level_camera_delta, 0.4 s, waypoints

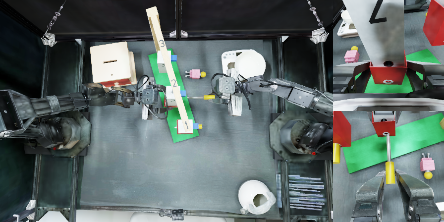R 121 707 130, -71 71 -1, 2 2 100, 15. L -24 743 126, 89 47 0, -4 7 -100, 49. Camera 851, -5 99 11, 100 5 0

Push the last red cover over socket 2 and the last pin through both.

R500500500500500500485 L503493505490498502489
